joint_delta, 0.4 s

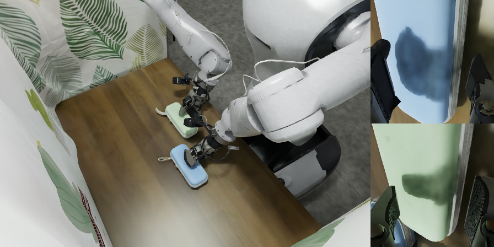R joints -2 -59 -51 -126 111 -37 -70, 276 -133 46, 55 3 -83, -83 -3 -56, 58. L joints -12 -87 59 -109 23 45 -32, 354 59 46, 56 -15 -82, -83 -3 -56, 58. Camera 587 410 873, -28 -50 -82, -87 50 -1

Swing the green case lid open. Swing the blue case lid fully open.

R534516520487532531507499 L472529481493506464490499
